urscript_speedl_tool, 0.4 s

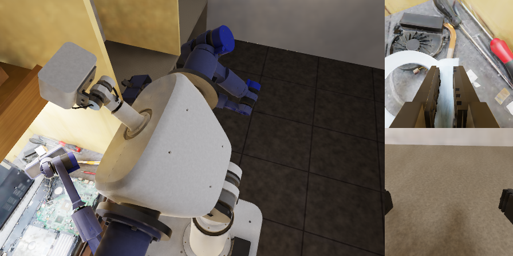R -355 993 884, -88 37 30, 31 -2 95, 82. L -603 993 515, -48 69 53, 74 0 67, 10. Camera 1058, 0 83 55, 100 0 0

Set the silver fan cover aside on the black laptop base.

speedl(in_tool([0.000, 0.000, 0.000, 0.00, 0.00, 0.00]), a=5) # right
rq_move(0) # right
speedl(in_tool([-0.003, 0.041, -0.103, 0.00, 0.00, 0.00]), a=5) # left
rq_move(247) # left
